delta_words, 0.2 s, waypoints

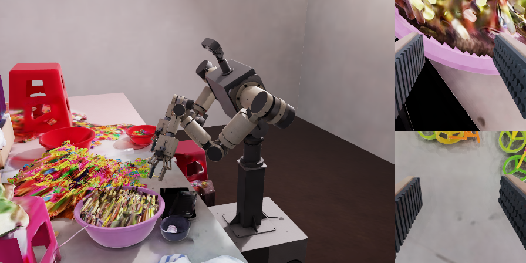R -233 819 1929, -34 86 -38, -74 0 67, 50. L -177 723 1417, -31 79 -53, -86 0 50, 45. Base. Camera 898, 0 34 94, 100 0 0

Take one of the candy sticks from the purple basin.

R right 0 tipaway 0 close 1 L right 0 tipaway 0 close 1 B510499500
